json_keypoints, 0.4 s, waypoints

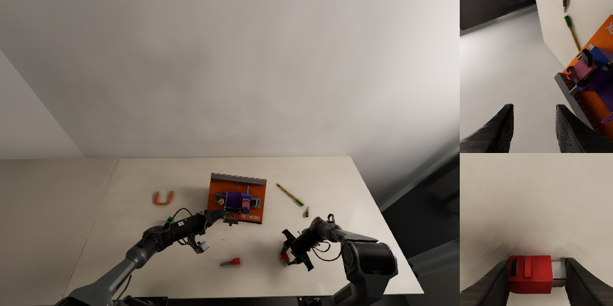R 186 -230 18, -20 39 -90, -90 -44 1, 45. L 265 53 245, 45 -87 -20, 22 33 -92, 36. Camera -52 34 926, 67 -2 -74, -1 -100 2
{"right": {"points": [210.4, -276.3, 126.3, 215.6, -215.3, 18.0, 157.0, -244.3, 18.6]}, "left": {"points": [210.4, 157.5, 269.6, 271.3, 62.7, 219.4, 258.8, 44.1, 271.0]}}

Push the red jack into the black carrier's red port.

{"right": {"points": [240.1, -251.4, 178.6, 239.7, -196.9, 71.2, 220.9, -203.5, 69.8]}, "left": {"points": [231.0, 123.0, 264.3, 292.9, 28.7, 214.5, 279.9, 9.9, 265.8]}}
